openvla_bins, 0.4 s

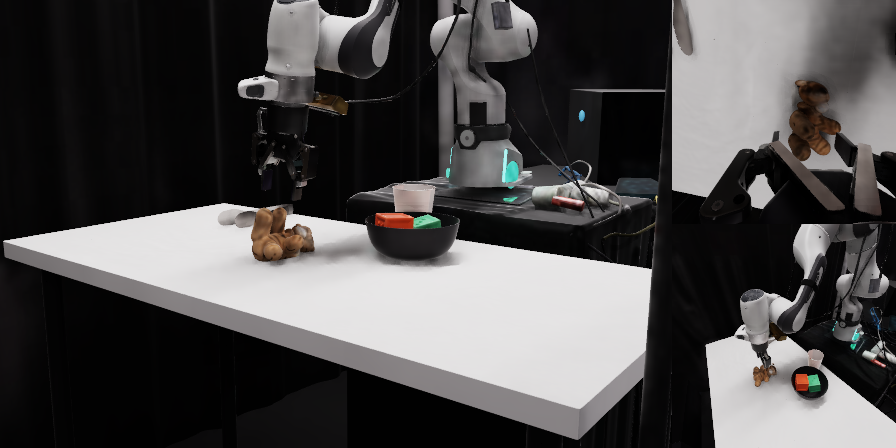R -100 -59 1372, -10 95 30, 78 26 -57, 68. Camera 325, -1 -98 -19

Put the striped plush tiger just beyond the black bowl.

128 148 132 128 128 129 208
